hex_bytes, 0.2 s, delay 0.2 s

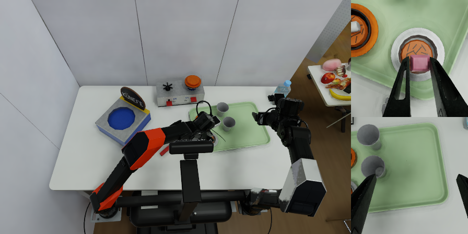R 385 728 474, -1 65 76, 100 0 1, 89. L 166 875 447, 54 77 34, 53 0 -85, 22. Camera 955, 1 85 53, 100 -1 0

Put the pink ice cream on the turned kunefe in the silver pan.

8008008008008008000EF7BD7FD87B800800800CB9
